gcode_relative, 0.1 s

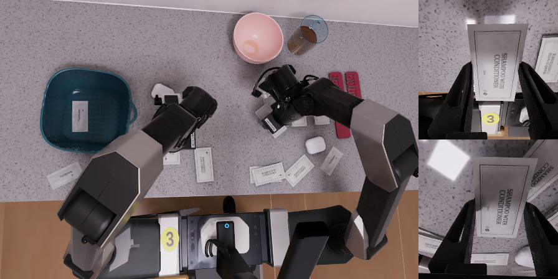R 321 -136 46, 1 -1 -100, 62 -78 1, 46. L 249 152 88, 0 0 -100, 3 -100 0, 46. Camera 152 197 857, 14 -18 -97, -2 -98 18

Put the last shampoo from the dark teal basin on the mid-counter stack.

T1 G91 G1 X3.4 Y-2.2 Z0.0 A-0.2 B0.3 C-3.8 S35.3
T2 G91 G1 X-5.9 Y-12.5 Z-4.6 A-0.2 B0.3 C0.4 S20.3
